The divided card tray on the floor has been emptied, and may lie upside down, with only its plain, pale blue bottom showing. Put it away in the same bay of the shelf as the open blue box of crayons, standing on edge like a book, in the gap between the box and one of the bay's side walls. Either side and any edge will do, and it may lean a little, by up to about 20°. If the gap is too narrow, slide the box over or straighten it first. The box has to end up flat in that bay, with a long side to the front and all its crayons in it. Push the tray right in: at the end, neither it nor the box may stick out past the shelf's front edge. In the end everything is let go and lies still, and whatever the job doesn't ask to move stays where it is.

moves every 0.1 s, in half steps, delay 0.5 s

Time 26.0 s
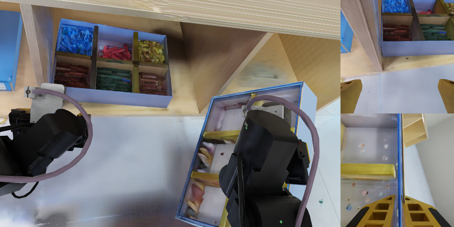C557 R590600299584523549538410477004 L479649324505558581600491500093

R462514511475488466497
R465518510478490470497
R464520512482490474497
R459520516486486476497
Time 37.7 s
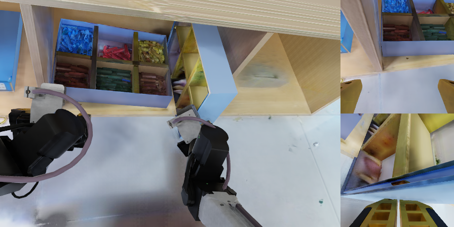C557 R569652334529544585562423518000 L479649324505558581600491500093

R469472565507494495500
R468474562506494494500
R474478536504494493500
R478482511504494493500
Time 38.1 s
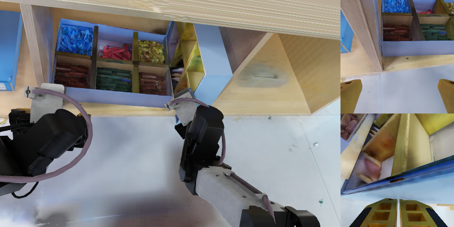C557 R567652346528543586562424518000 L479649324505558581600491500093

R482492467500496491500
R484498441496498491500
R487502424494500490500
R491490442499500490500
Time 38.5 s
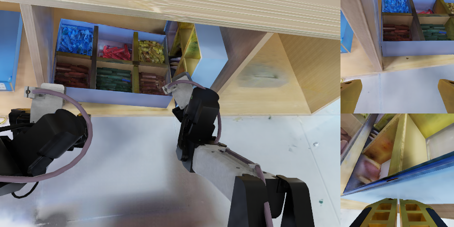C557 R565651356527541587562424517000 L479649324505558581600491500093

R490488449500500491540
R487492449498498492540
R487492449498498492540
R488492455499498493531
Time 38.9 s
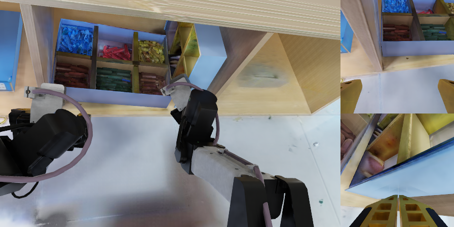C557 R564652351527543586562424518000 L479649324505558581600491500093

R488494459500498491522
R487496461498498492507
R488494464498498492500
R490492465500498491500
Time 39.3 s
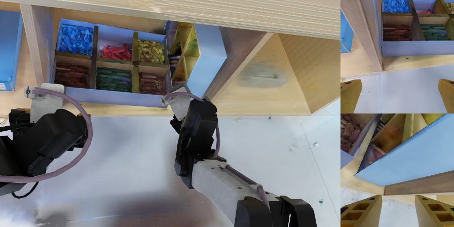C557 R564651345528543586562423518048 L479649324505558581600491500093

R490496465500498491500
R491498467500498491500
R490494476500498491500
R492492482500498491500
